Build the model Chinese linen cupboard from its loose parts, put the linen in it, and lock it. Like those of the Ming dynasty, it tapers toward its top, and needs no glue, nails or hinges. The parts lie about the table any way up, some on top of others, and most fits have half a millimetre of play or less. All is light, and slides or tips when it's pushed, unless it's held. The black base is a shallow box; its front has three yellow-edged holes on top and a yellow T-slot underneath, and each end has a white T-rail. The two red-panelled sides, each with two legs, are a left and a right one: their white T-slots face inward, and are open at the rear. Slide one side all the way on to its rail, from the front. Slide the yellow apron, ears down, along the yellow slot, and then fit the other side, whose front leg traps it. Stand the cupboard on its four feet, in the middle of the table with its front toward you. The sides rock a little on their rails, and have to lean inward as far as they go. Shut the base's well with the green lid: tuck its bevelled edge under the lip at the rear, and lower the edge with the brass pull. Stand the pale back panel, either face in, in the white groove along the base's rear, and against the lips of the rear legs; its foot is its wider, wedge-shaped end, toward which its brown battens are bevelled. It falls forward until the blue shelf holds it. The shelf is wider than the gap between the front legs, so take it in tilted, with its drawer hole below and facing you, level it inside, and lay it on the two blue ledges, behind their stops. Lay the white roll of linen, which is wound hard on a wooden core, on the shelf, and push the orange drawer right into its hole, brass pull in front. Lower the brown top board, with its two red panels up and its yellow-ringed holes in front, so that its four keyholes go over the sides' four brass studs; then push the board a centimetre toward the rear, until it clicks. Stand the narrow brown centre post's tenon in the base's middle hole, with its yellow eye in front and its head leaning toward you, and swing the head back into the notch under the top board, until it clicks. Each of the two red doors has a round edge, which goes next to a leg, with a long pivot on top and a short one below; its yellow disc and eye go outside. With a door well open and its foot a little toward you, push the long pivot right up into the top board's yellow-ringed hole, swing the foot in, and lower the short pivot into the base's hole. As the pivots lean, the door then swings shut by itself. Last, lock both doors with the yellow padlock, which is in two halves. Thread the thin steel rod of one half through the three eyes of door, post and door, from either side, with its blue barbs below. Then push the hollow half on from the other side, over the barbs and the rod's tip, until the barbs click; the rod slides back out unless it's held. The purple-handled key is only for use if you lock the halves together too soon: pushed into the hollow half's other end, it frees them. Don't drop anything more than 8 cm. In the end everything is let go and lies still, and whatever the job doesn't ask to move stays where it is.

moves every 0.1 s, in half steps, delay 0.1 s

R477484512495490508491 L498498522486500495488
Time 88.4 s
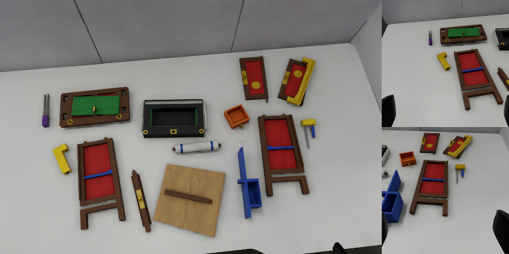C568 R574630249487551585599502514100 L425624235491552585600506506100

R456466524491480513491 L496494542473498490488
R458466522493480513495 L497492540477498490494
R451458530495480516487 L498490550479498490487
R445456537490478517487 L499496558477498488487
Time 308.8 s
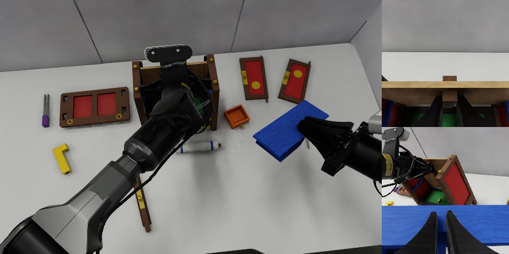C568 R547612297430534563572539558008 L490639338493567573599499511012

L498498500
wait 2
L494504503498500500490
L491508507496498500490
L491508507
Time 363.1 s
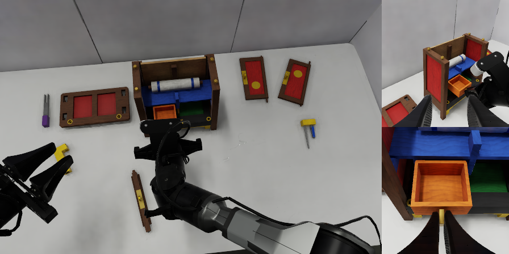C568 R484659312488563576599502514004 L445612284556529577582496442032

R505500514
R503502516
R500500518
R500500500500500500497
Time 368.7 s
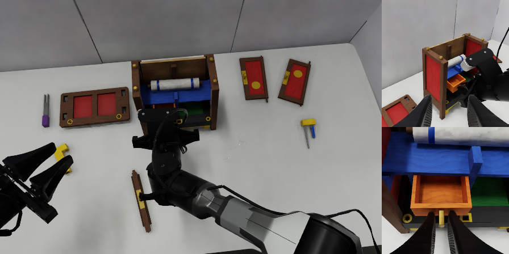C568 R484659318491564577599501511011 L445612284556529577582496442032

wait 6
R499500506
R499500512
R499500512
R501502516
R499502516
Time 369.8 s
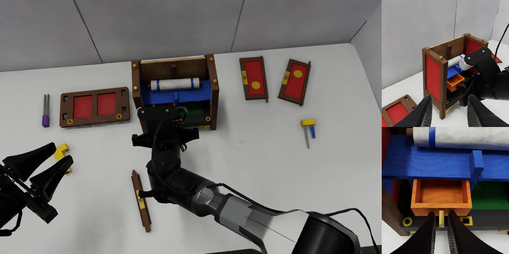C568 R484658319491563577599500511011 L445612284556529577582496442032

R499500514
R499500516
R498500518
R499502516
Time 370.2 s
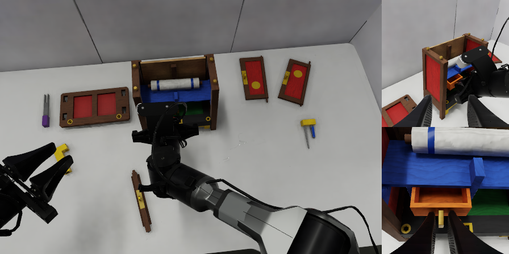C568 R483658321491563577599500511011 L445612284556529577582496442032

R499502514
R499500516
R499500514
R499500516
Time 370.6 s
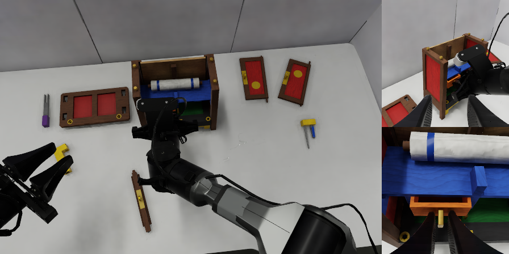C568 R483659323492564577599500511011 L445612284556529577582496442032

R499500516
R499500514
R501500508
R502502504
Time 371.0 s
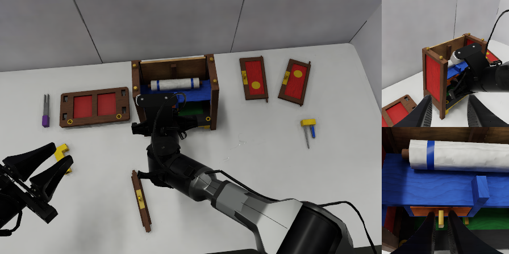C568 R483658326492564577599500511011 L445612284556529577582496442032

R502502504
R502500504
R502500504
R502500504
R502500504
hold
R500500500
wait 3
R502490482 L499506530490500495491
R503482464 L501510558481498490491
R503482462 L497512556481498490500
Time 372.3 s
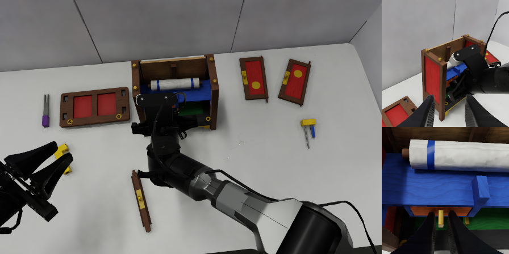C568 R483659326491564577599500511011 L445612285557529577581496442027

R500476456 L497526564477492492490
R500474450 L500530572475492492490
R503474446 L499532580473490490495
R507470438 L501538582473488490493
